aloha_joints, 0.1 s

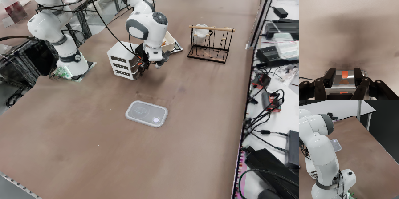R joints 2 22 5 -124 4 124 11, 449 84 31, -38 5 -93, -10 -100 -1, 43. Camera 885 -609 708, -35 56 -75, 91 41 -12
[0.042, 0.384, 0.091, -2.157, 0.073, 2.166, 0.189, 0.67]

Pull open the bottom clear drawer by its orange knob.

[0.045, 0.386, 0.088, -2.153, 0.067, 2.164, 0.199, 0.68]
